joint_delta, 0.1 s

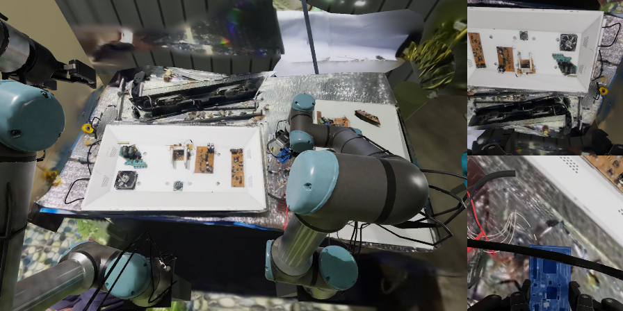R joints 80 -81 120 -129 -90 40, 484 -251 82, 0 0 -100, 77 64 0, 48. L joints 73 -118 83 -84 -83 -16, 369 361 593, 49 -2 -87, -1 100 -2, 88. Camera -93 6 1002, 53 -2 -85, -4 -100 0

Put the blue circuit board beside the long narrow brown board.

R526465452583500526460
